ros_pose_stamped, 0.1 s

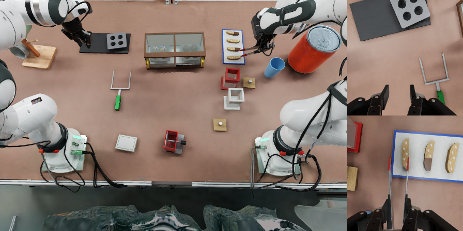R 519 -476 107, 0 8 -100, 100 7 0, 34. L 427 416 241, 0 0 -100, -25 -97 0, 41. Camera -234 -27 1034, 36 1 -93, 1 -100 -1
right_pose: {position: {x: 0.5187, y: -0.4763, z: 0.1072}, orientation: {x: -0.683, y: -0.730, z: -0.029, w: 0.029}}
right_gripper: {position: 0.0339}
left_pose: {position: {x: 0.4268, y: 0.4156, z: 0.2415}, orientation: {x: -0.992, y: 0.126, z: 0.000, w: 0.002}}
left_gripper: {position: 0.0406}

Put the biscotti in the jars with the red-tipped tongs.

right_pose: {position: {x: 0.5303, y: -0.4731, z: 0.0909}, orientation: {x: -0.685, y: -0.728, z: -0.024, w: 0.029}}
right_gripper: {position: 0.0330}
left_pose: {position: {x: 0.4265, y: 0.4156, z: 0.2415}, orientation: {x: -0.992, y: 0.126, z: 0.000, w: 0.002}}
left_gripper: {position: 0.0399}
